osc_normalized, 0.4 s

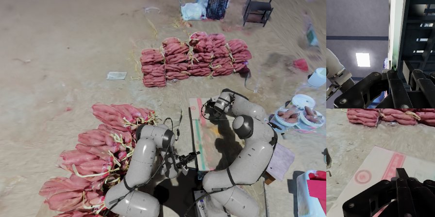R 772 -386 451, 79 28 -55, 32 -95 -3, 0. L 350 -225 314, 31 -95 5, 2 -4 -100, 19. Camera -93 77 1508, 61 -3 -79, -7 -100 -1

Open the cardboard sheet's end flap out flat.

[0.000, 0.000, 0.000, 0.000, 0.000, 0.000, 1.00, -0.001, 0.004, 0.004, 0.010, -0.005, -0.004, 0.00]
